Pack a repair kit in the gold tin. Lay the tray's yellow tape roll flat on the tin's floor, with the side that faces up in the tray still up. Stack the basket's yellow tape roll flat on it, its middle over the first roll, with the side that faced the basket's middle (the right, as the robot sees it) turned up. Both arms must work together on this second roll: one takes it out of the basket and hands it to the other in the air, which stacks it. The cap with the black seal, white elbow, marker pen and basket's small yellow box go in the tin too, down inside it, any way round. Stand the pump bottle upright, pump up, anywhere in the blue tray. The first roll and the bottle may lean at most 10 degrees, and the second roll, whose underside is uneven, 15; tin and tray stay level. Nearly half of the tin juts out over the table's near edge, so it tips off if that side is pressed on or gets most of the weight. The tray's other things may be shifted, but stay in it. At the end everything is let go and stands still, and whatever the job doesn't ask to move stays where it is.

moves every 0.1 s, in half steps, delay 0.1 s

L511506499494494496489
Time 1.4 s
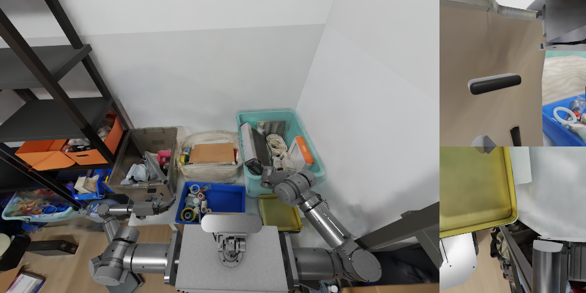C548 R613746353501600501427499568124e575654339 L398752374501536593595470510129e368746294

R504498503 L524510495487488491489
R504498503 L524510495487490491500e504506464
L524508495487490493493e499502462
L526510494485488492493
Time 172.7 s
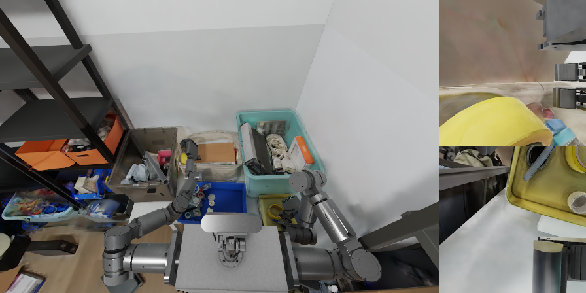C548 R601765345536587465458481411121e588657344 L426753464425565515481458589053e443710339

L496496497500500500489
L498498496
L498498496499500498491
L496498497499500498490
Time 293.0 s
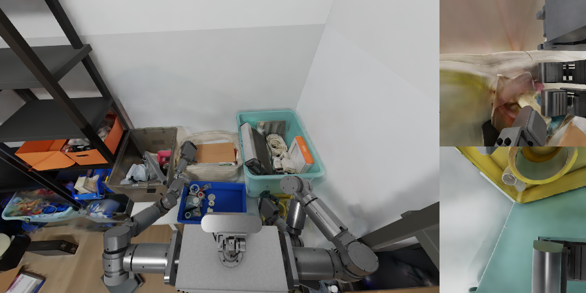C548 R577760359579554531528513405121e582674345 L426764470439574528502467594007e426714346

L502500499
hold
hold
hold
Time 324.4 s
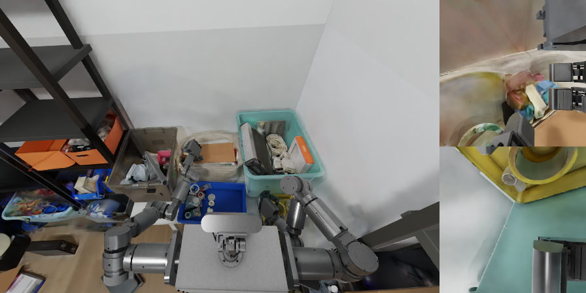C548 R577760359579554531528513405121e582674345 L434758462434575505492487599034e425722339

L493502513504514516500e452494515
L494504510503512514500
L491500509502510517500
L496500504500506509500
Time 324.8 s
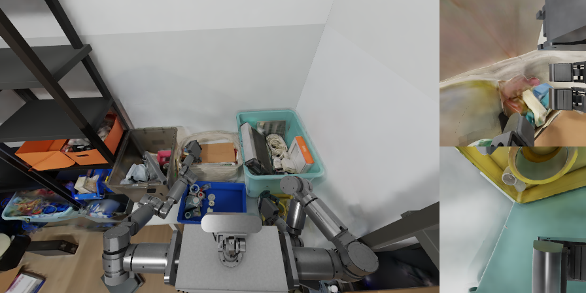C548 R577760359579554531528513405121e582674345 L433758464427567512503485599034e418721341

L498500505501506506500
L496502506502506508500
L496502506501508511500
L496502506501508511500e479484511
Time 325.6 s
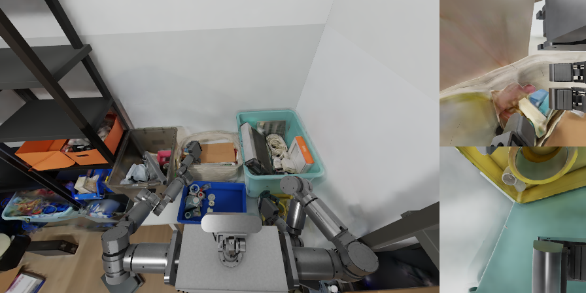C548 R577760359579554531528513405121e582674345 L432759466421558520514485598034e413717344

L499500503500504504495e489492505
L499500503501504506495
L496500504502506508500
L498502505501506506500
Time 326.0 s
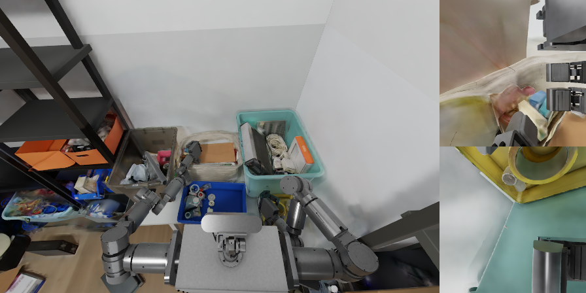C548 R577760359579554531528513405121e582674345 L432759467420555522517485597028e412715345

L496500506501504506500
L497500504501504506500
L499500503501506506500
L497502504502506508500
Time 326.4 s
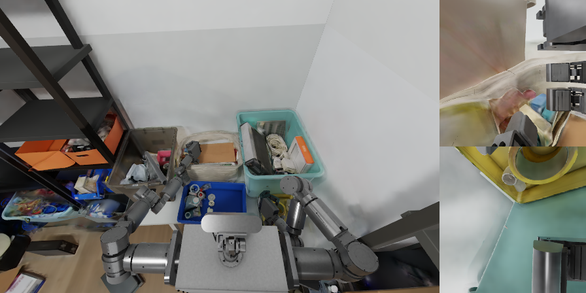C548 R577760359579554531528513405121e582674345 L431759468418550526522485596028e411714346

L497500504501504506500
hold
hold
hold
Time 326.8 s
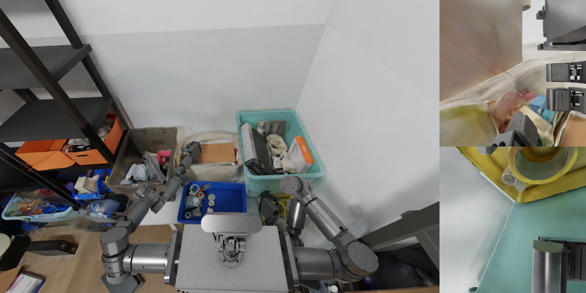C548 R577760359579554531528513405121e582674345 L431759468417547528525486596028e412713346

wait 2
L499504503
L499508503499498498500
L498510501
L501506502
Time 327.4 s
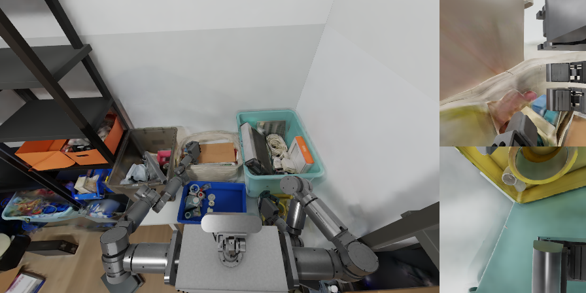C548 R577760359579554531528513405121e582674345 L429760469417548527523486596028e413712346

L499506503
L500504500
L500504500e503508496
L500504500
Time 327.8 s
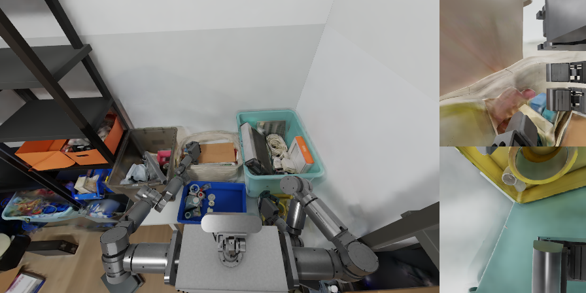C548 R577760359579554531528513405121e582674345 L430760469417548528523485596028e416712346

L500506500
L500506500
L500506500
L500506500
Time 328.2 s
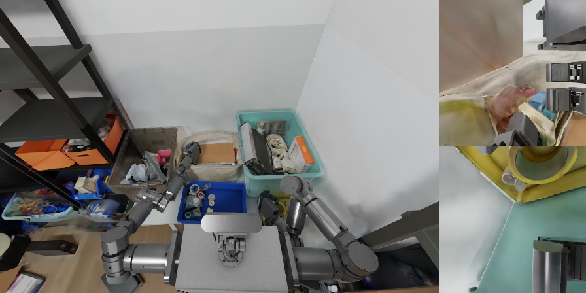C548 R577760359579554531528513405121e582674345 L430762469417548527523486596028e417712346

L500506500
L500504500
L500504500
L500506500
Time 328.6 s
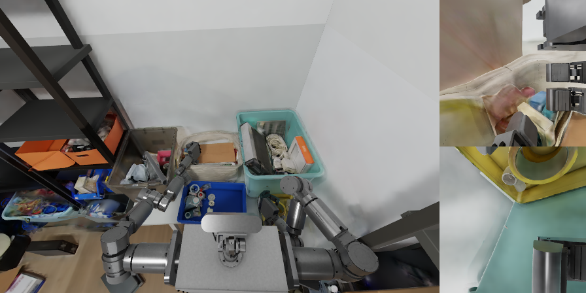C548 R577760359579554531528513405121e582674345 L430762470417548528524485596028e419711346

L502506499
L502504499
hold
hold
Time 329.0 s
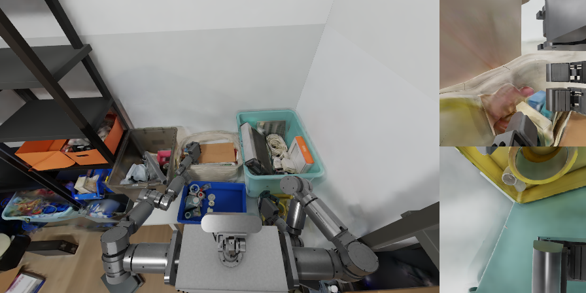C548 R577760359579554531528513405121e582674345 L430762470417547528524485596028e420710347

hold
hold
L500502500500500500494
L502502499500500500494
L504500498
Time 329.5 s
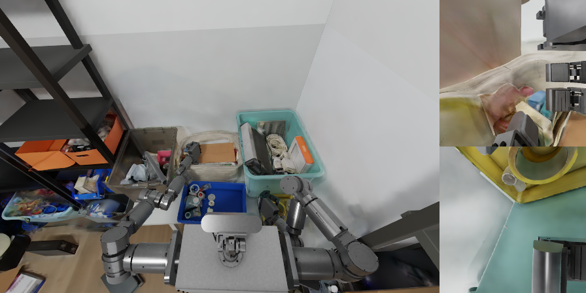C548 R577760359579554531528513405121e582674345 L430762470417547529524485596026e421710347

L504498498
L504500500
L503502501
L502504499
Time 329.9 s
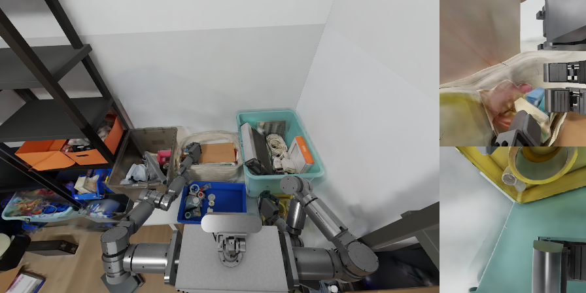C548 R577760359579554531528513405121e582674345 L431763469417548528524485596021e421711347

L502504499e498502501
hold
hold
hold
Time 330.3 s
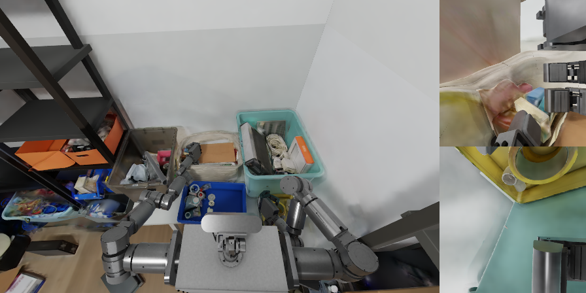C548 R577760359579554531528513405121e582674345 L431763470417548528524485596021e422710347

hold
L500502500
L500504500500502500500
L499506498
hold
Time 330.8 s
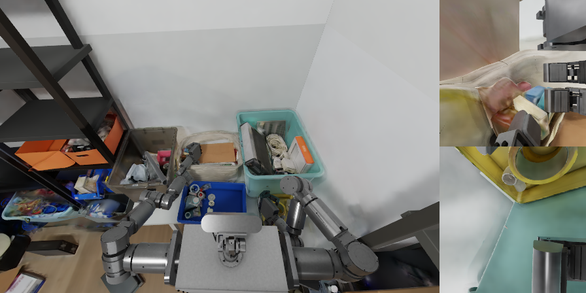C548 R577760359579554531528513405121e582674345 L431764469417548529525485596021e422710347

hold
hold
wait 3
L496498502
L496498502
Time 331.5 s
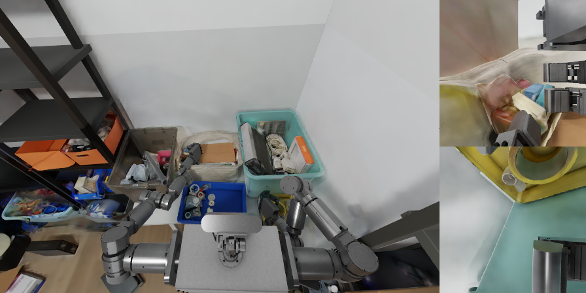C548 R577760359579554531528513405121e582674345 L432765469417548529525485596021e422711347

L496498500
L496498500
L496500500
hold
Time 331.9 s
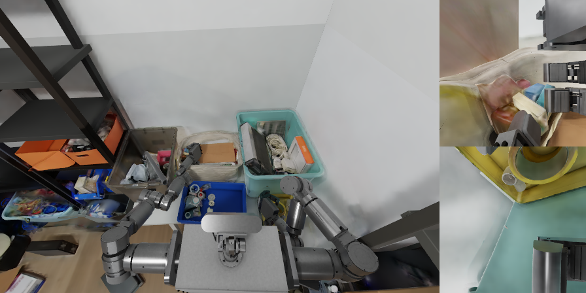C548 R577760359579554531528513405121e582674345 L431764469418549529525485596021e421711347

hold
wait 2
L496496502
L495494503
L496496502
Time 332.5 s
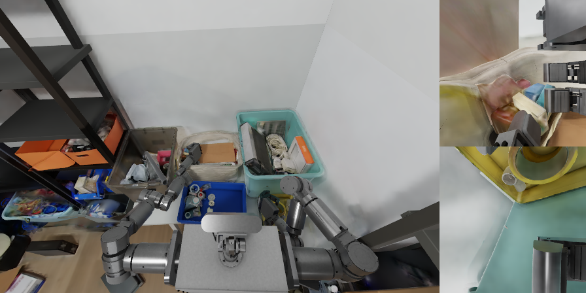C548 R577760359579554531528513405121e582674345 L431764469418550529525486596021e420711346

hold
hold
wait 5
L500498500502498504500
L504496500
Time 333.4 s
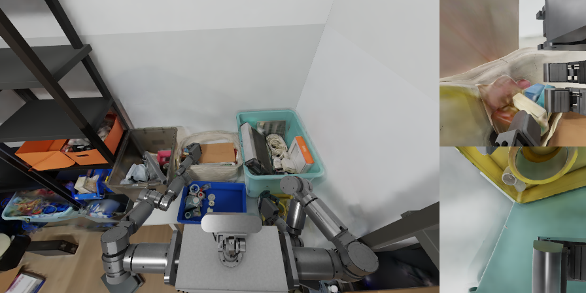C548 R577760359579554531528513405121e582674345 L431764469417549529525486596021e420711346

L505490497
L505484497
L498474492500496500505
L493464486501492497505
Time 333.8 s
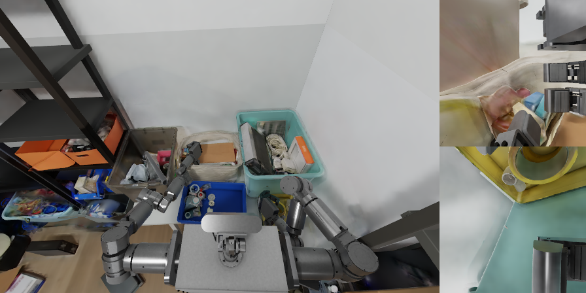C548 R577760359579554531528513405121e582674345 L432761469417548529524485596021e418713346

L490476485503488496515
L488494486504486494514
L490502485502486490507
L494504488501488493500
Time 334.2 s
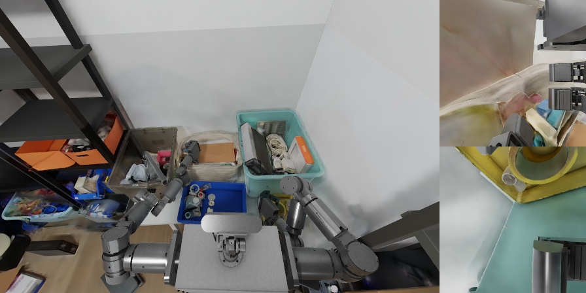C548 R577760359579554531528513405121e582674345 L429757466417552520513483598036e411718343

L495502491501488493513
L497502490501490493513
L496502488499490494506e509510491
L495500491500492496500
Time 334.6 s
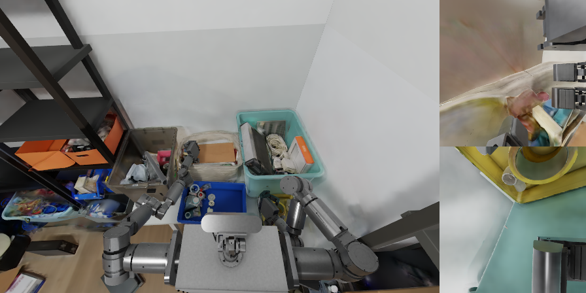C548 R577760359579554531528513405121e582674345 L428757464419556514504481598048e415722341

L496498493501492497500
L496502493500492496500
L497500495
L498502496501498497509
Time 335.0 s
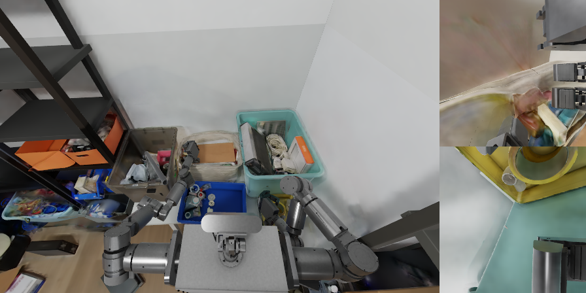C548 R577760359579554531528513405121e582674345 L427757462420559510498481598048e417723340

L496504497501496497509
L496504497499496498505
L498502496
L498502496501498497500
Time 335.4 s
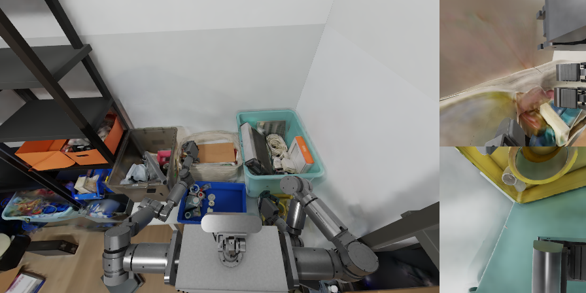C548 R577760359579554531528513405121e582674345 L427757462421561508496481598056e418724339

L496502497501496497500
L496504497
L498504496502498499500
L496504497502496499500
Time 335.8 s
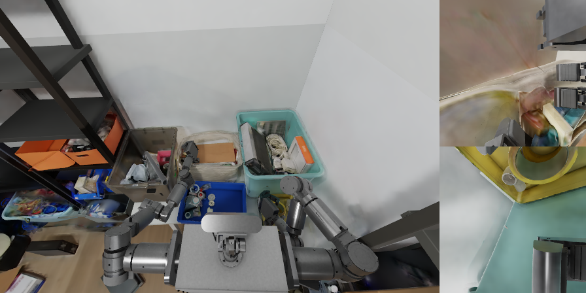C548 R577760359579554531528513405121e582674345 L426757461421562507493481598056e419725338

L496502497
L496502497500498500500
L498502496500496496500
hold
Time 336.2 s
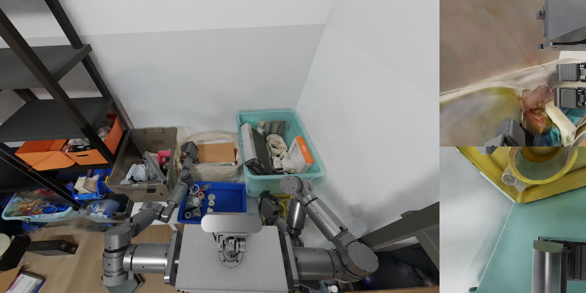C548 R577760359579554531528513405121e582674345 L426758460422562505491480598056e420726337

hold
hold
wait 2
L500508500
L501514497497502499500
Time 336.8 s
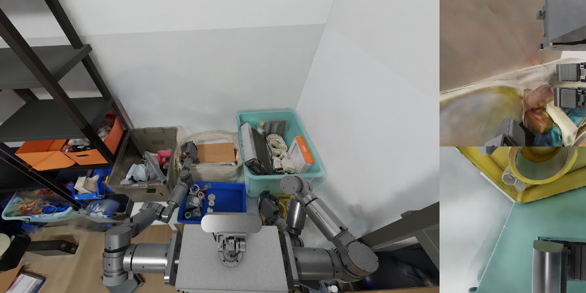C548 R577760359579554531528513405121e582674345 L426758460423563505490480597056e420726337

L499512498
L502514499
L500506500
L500504500
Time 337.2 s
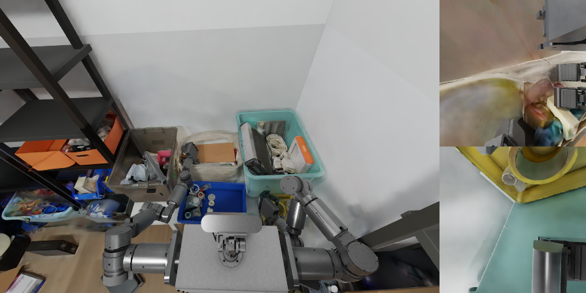C548 R577760359579554531528513405121e582674345 L426760460423563505491481598056e420726337

hold
hold
L504500498
L510500497
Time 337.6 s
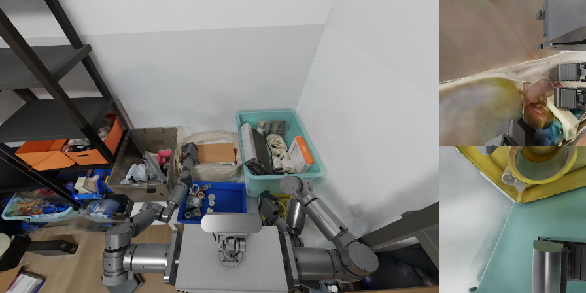C548 R577760359579554531528513405121e582674345 L426760460422563505491481598056e420726337

L512502496
L512502496
L512502496
L510500497
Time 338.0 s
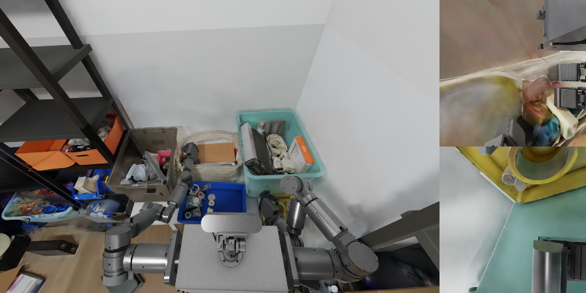C548 R577760359579554531528513405121e582674345 L427760460422563505490481598056e421726337

L505494497
L504488498
L502486499
L501484502
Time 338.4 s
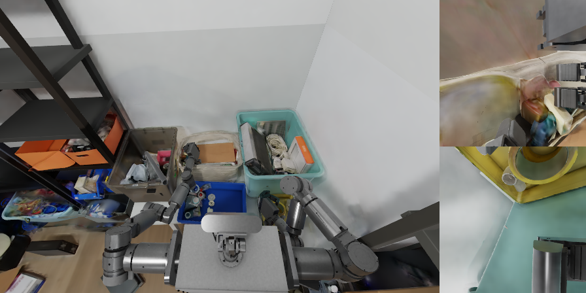C548 R577760359579554531528513405121e582674345 L429759459422563505491481598056e422726336

L505490509500504500490
L507496514500510504490
L506496517499510507500
L503496514498508505500
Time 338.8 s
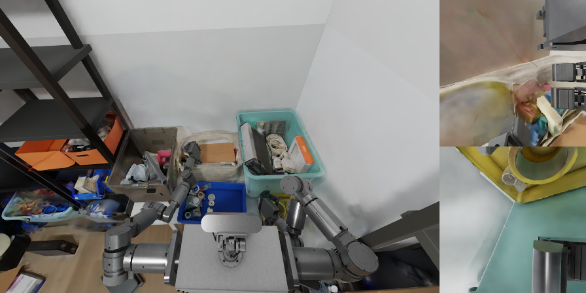C548 R577760359579554531528513405121e582674345 L430758461422562508495482598044e422725337

L505494513500508504500
L502498508
L502500508500508504491
L505502509499510507491
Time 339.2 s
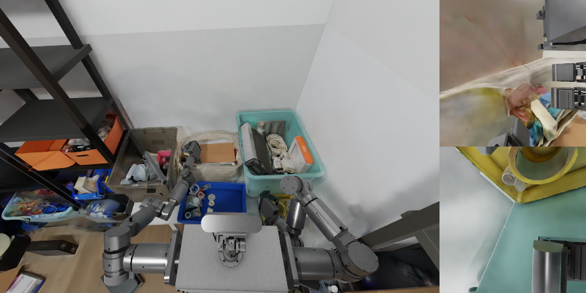C548 R577760359579554531528513405121e582674345 L431757463420559512501482598044e420722340

L503502510499510507500
L502502508500510504500
L500500509500508504500
L501500506498508505500
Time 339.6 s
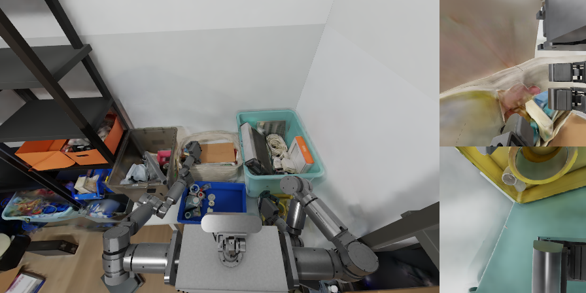C548 R577760359579554531528513405121e582674345 L432758464419556517508483598035e416720342

L503500505500506504500
L498500505e499494503
L502500504499504503493
L501498506499508507493
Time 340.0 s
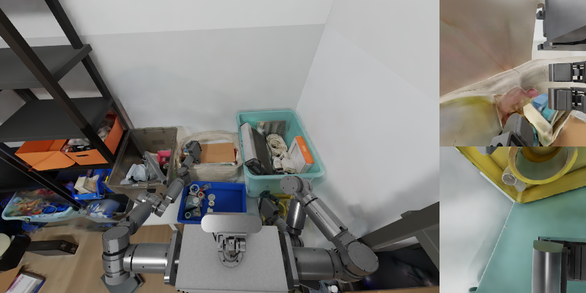C548 R577760359579554531528513405121e582674345 L432758466418554520513483598034e414718343

L499498507500506504500e502494504
L500500504
L502504504500504500500
L502502504499506503500
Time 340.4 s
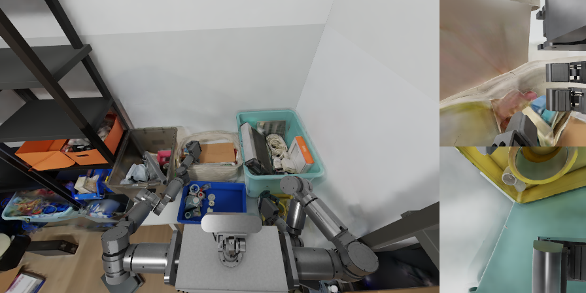C548 R577760359579554531528513405121e582674345 L431758467417551523517484597028e413716344

L502502504499506503500
L501498506500506504500
L503500505
L502500504499504503500
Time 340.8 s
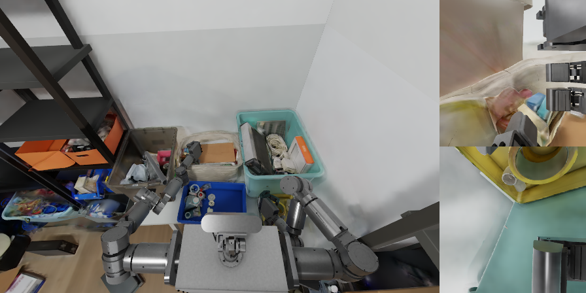C548 R577760359579554531528513405121e582674345 L432759468417549526522485596028e413715345

L502502504499506503500
hold
hold
hold
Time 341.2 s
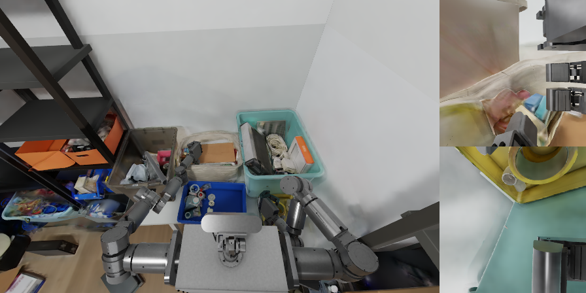C548 R577760359579554531528513405121e582674345 L432759468417548529525486596028e413714346

hold
L498504501
L498508501
L497510499
L497512499499498498500
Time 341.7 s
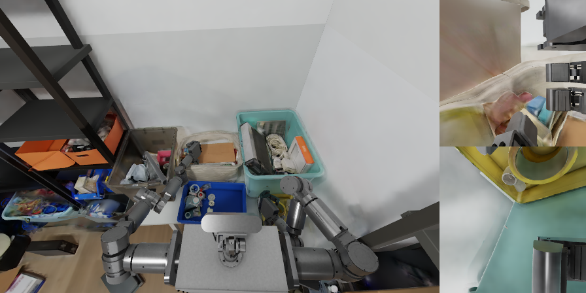C548 R577760359579554531528513405121e582674345 L431759469417547528524485596028e414714346

L498508501
L502508499
L500506500
L500508500
